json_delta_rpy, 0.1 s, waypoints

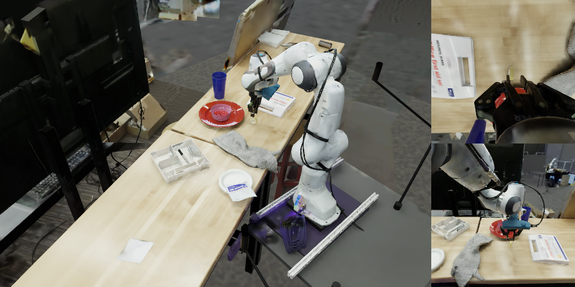R 504 -124 76, -1 1 -100, -35 94 1, 35. Camera -609 1066 1231, 59 -49 -65, -64 -77 0

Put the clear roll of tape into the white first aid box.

{"arm": {"position": {"x": 1.5, "y": -1.3, "z": -38.0}, "rotation": {"roll": -0.2, "pitch": -0.2, "yaw": 0.0}}}
